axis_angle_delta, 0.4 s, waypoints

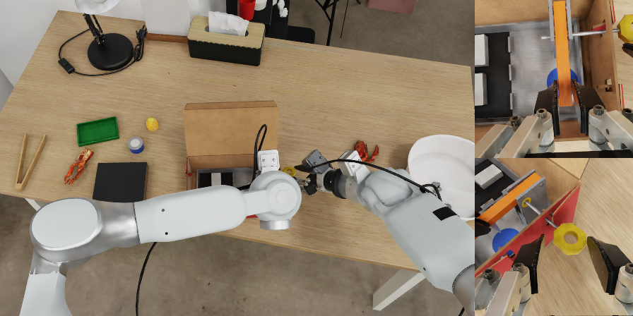R 675 -108 81, 41 58 -71, 82 -58 -1, 42. L 617 -39 77, 42 8 -91, 19 -98 0, 13. Camera 170 -43 1049, 48 7 -88, 15 -99 0

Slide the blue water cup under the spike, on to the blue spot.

right position: -0.1 -0.2 0.0; rotation: -0.07 0.30 -0.95 0.2; gripper: 4.4
left position: -0.2 -0.3 0.0; rotation: -0.02 1.00 -0.05 0.5; gripper: 2.4
